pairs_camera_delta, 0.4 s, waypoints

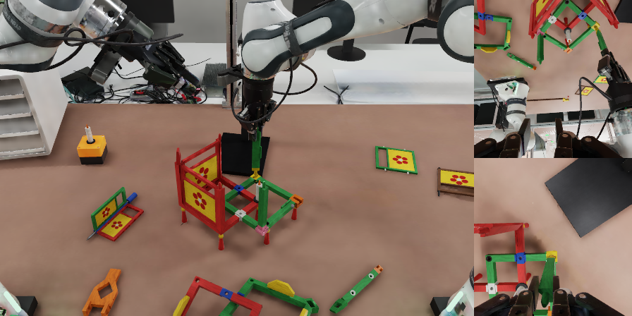R 52 -63 1107, -2 82 58, 69 -41 60, 16. L -93 -150 827, 75 56 36, 7 -60 80, 29. Camera 817, 1 -81 -59

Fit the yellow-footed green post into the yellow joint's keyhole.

R: position x=+2 y=+4 z=+1 rotation rx=-0.1 ry=-0.7 rz=+0.0 grip=-16 | L: position x=+0 y=+0 z=+0 rotation rx=+0.0 ry=+0.0 rz=+0.0 grip=+1
